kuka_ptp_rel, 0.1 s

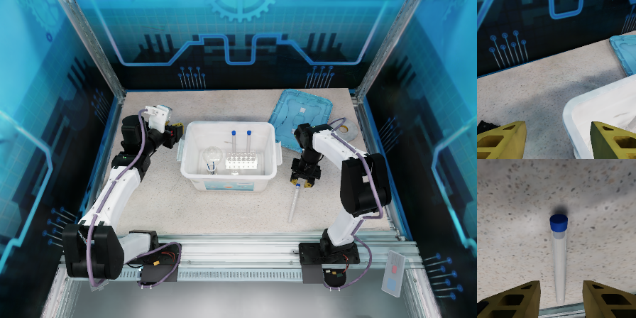R joints 13 100 67 -70 -7 31, 239 -225 68, -24 8 -97, -31 -95 0, 27. L joints -3 68 47 -2 21 8, 380 225 251, 85 -39 -36, -42 -91 0, 43. Camera -165 2 959, 50 0 -87, 0 -100 0

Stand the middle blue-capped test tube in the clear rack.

R: PTP_REL {A1 -0.50, A2 2.50, A3 0.40, A4 0.24, A5 -0.96, A6 -1.19}
R: GRIP(25.9)
L: GRIP(42.6)
